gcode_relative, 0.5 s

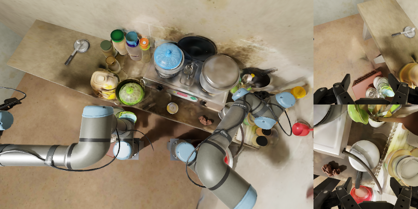R 257 -602 218, 0 1 -100, -8 -100 -1, 87. L 223 763 399, 35 19 -92, 71 -70 13, 88. Camera 73 -14 1192, 23 0 -97, 2 -100 0

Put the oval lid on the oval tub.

T1 G91 G1 X-24.9 Y173.4 Z-49.7 A0.1 B0.2 C-2.6 S87.6
